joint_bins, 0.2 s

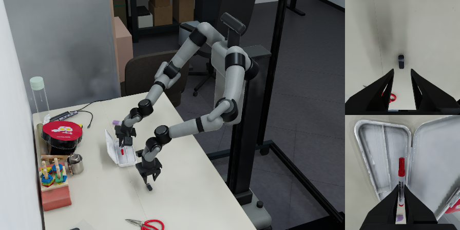R joints -40 0 -54 -67 -41 55 -59, 568 -10 48, 29 -6 -95, 94 -14 30, 13. L joints -44 43 -49 -77 -21 23 -72, 516 287 54, -1 1 -100, -100 -8 1, 39. Camera 865 1483 1254, -29 -77 -56, -93 36 0

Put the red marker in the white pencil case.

133 119 137 147 123 116 135 21 134 119 132 140 122 124 132 112
